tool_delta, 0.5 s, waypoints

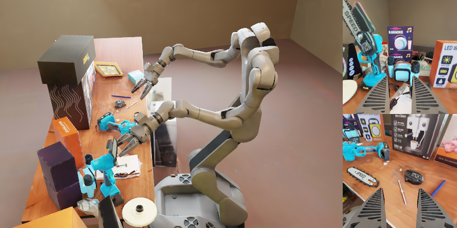R -217 1162 1917, -62 62 -49, -62 0 78, 90. L -258 1090 1283, -73 29 -62, -65 0 76, 60. Base. Camera 1228, 0 56 83, 100 0 0

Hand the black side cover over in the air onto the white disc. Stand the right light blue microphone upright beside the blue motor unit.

R500500500500500500502 L500500500500500500501 B524496498
